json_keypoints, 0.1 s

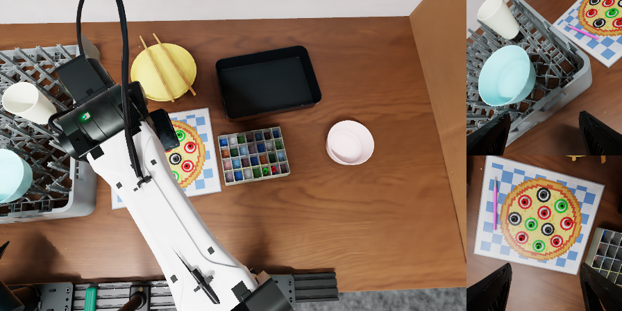R 308 -60 196, 25 7 -97, 36 -93 3, 59. L 134 222 199, 75 -12 -65, -46 -80 -38, 59. Camera 135 -204 699, 27 -3 -96, -4 -100 2
{"right": {"points": [277.9, -68.9, 311.9, 293.9, -23.7, 195.1, 322.1, -97.2, 197.1]}, "left": {"points": [43.7, 236.8, 276.9, 115.3, 190.8, 183.5, 151.9, 254.2, 214.1]}}

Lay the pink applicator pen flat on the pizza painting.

{"right": {"points": [277.6, -66.7, 310.5, 289.5, -18.8, 194.1, 320.8, -91.9, 194.3]}, "left": {"points": [43.6, 236.6, 276.8, 115.1, 190.3, 183.3, 151.9, 254.1, 213.9]}}
